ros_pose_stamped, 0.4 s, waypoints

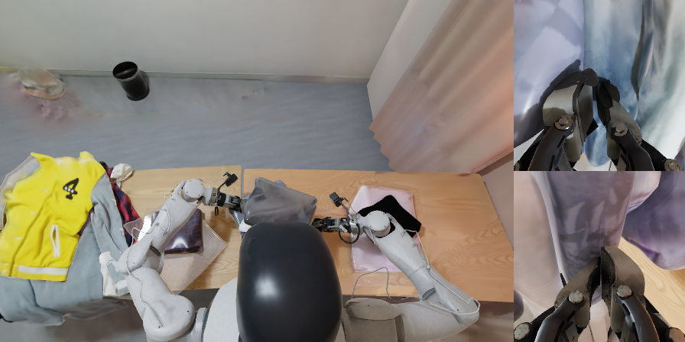R 335 -194 165, 13 89 -44, -6 -43 -90, 0. L 417 75 163, -12 -89 -44, -6 -43 90, 0. Camera 77 26 1247, 42 1 -91, -1 -100 -1
right_pose: {position: {x: 0.3354, y: -0.1937, z: 0.1647}, orientation: {x: -0.846, y: 0.060, z: -0.037, w: 0.529}}
right_gripper: {position: 0.0000}
left_pose: {position: {x: 0.4166, y: 0.0750, z: 0.1631}, orientation: {x: 0.846, y: -0.059, z: -0.034, w: 0.530}}
left_gripper: {position: 0.0000}

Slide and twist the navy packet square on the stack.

right_pose: {position: {x: 0.3392, y: -0.1825, z: 0.1791}, orientation: {x: -0.837, y: 0.054, z: -0.037, w: 0.543}}
left_pose: {position: {x: 0.4058, y: 0.0610, z: 0.1746}, orientation: {x: 0.836, y: -0.056, z: -0.037, w: 0.544}}
